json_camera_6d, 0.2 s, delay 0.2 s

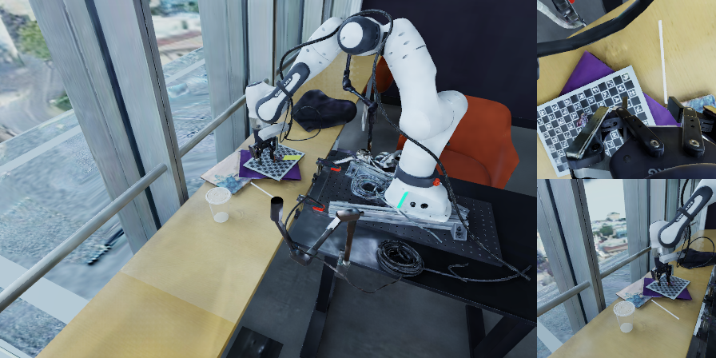R -10 -81 1422, 13 86 49, -79 39 -48, 65. Camera 935, 0 -78 -62
{"arm": {"position": [-0.010, -0.081, 1.422], "rotation": [0.600, 0.324, -0.732, -0.790, 0.387, -0.476], "gripper": 0.065}}

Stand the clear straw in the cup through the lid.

{"arm": {"position": [-0.041, -0.006, 1.403], "rotation": [0.673, 0.173, -0.720, -0.707, 0.439, -0.555], "gripper": 0.064}}
